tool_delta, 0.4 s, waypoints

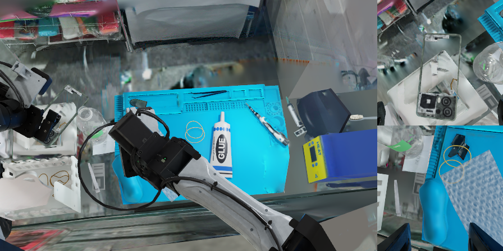R -111 814 242, -34 88 33, 92 25 29, 51. L -339 783 340, 14 85 51, 88 13 -46, 98. Camera 956, 0 93 36, 100 0 0

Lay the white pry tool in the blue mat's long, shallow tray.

R498412570511497496494 L491481560492501508500
